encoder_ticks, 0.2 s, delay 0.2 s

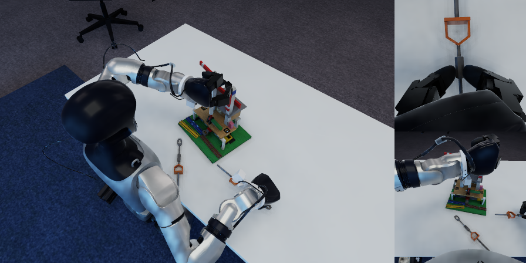R joints 18 -50 -19 -28 -29 23 37, 230 -283 48, 4 31 -95, 100 -7 1, 10, tips -12 75 127, -11 93 124, -49 43 59. L joints -94 45 -85 -6 76 16 18, 359 -59 276, 96 -26 -7, -27 -96 -10, 18, tips 6 69 125, 7 94 131, 46 40 57. Camera -106 -358 794, 43 39 -81, 67 -74 0
2255,1476,1837,1731,1717,2315,2464,10,-12,75,127,-11,93,124,-49,43,59,973,2563,1077,1980,2916,2228,2257,18,6,69,125,7,94,131,46,40,57

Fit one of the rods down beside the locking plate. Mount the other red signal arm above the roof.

2255,1476,1837,1731,1717,2315,2464,0,-12,75,127,-11,93,124,-49,43,59,1078,2545,1108,1973,2912,2361,2276,0,6,69,125,7,94,131,46,40,57
